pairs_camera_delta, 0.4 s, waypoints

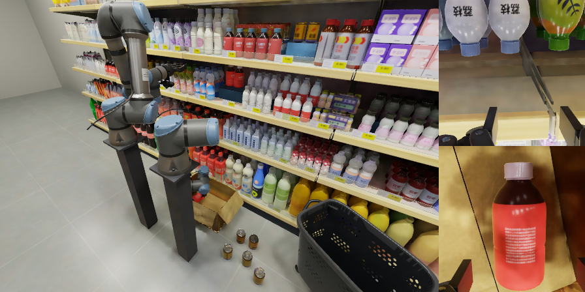R -169 385 1590, -20 71 68, -67 -60 43, 88. L -247 -530 1284, 53 -51 67, -84 -29 45, 55. Camera 1298, 0 -84 -54

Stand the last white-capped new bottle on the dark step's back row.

R: position x=-19 y=+62 z=+54 rotation rx=+0.0 ry=-0.4 rz=-0.3 grip=-1 | L: position x=+0 y=+0 z=+0 rotation rx=+0.1 ry=+0.0 rz=+0.0 grip=-1
